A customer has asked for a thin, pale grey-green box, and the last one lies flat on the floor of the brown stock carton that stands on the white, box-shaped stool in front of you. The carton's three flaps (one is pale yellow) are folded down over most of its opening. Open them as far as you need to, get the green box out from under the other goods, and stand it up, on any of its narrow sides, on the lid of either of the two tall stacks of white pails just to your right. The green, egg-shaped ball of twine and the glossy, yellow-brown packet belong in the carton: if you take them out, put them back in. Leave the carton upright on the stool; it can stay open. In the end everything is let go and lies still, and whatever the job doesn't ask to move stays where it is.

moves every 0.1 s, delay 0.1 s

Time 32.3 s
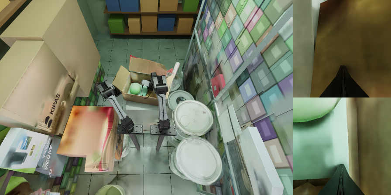C560 R496797453459584536520470593000 L437788438585532541538407495000

R490533481491499499500
R491533480491499499500
R492533479491499500500
R492533478491499500500
R492532478491499500500
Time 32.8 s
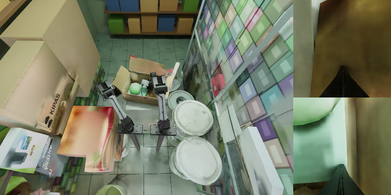C560 R495797454459584536519469593000 L437788438585532541538408495000

R493533478490499500500
R493533478490499500500
R493532478491499500500
R493533478490499500500
R493532477490499500500
R493532478491499500500
R493532478490499500500
R493533477490500500500
R500500500500500500500
hold
R499502499
R499502498
R499502498
R500499497496502499500
R501495496493504497500
R502491495491505496500
R503489496491507496500
R512491493495506498500
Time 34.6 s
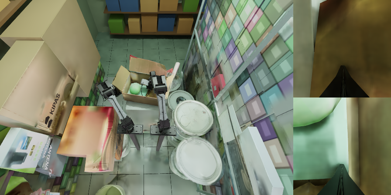C560 R496796452463588530519476595000 L438788437585532541538408495000

R520492492499505499500
R523496489500504500500
R524499488
R519504491
R512507493
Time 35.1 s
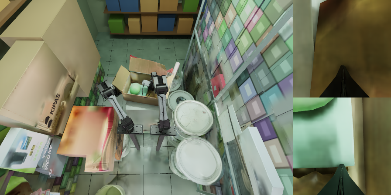C560 R500797449465589529522478595000 L438788437585532541538408495000

R506507495
R506510493
R506512491
R506513489496500500500
R506513489496501500500
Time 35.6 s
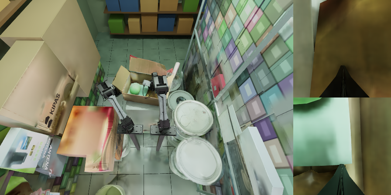C560 R501798450465588532522475594000 L438788437585532541538408495000

R506513489496501501500
R506513489496501501500
R506513488495501501500
R506513487495501501500
R505512489496501501500
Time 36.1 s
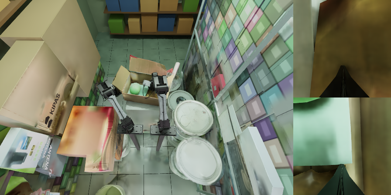C560 R502798450465588532522475594000 L438788437585532541538408495000

R503510491496500501500
R501506495
R500505496
R500504497
R500504497
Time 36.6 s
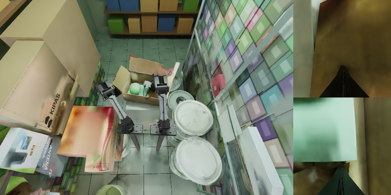C560 R503800448464588530523477595000 L438788438585532541538408495000

R500504498
R500503499
R500503499
R500502499
R500502499
R500502499
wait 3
R494503499
R488504500
R484505500 L501500500
R479506500 L503500499
R475506499 L504500499
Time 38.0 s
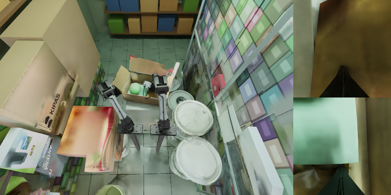C560 R502801448465589530523478595000 L438788437585532541538408494000

R470507498 L505499499
R473504498 L503499500
R479500499 L502498500
R484497501
R486495502
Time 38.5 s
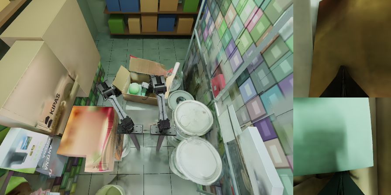C560 R497805447467590528523479595000 L439788437585532542538408494000

R492495501 L500499500
R496495500502500502500
R499496499
R500496499
R503497498 L499499501
